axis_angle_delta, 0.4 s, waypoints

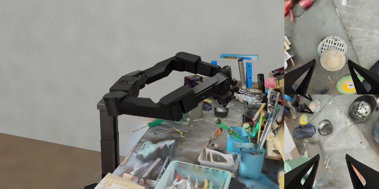R 659 -78 138, 1 49 -87, 72 -61 -33, 69. L 690 258 18, 11 -9 -99, -58 -81 0, 87. Base. Camera 643 -1827 800, -22 91 -34, 97 23 0

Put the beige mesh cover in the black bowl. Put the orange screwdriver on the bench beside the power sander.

right position: -0.1 -5.3 -1.8; rotation: -0.40 -0.51 0.76 14.0; gripper: 5.5
left position: -0.1 0.0 -0.1; rotation: -0.08 -0.86 -0.50 1.1; gripper: 8.8
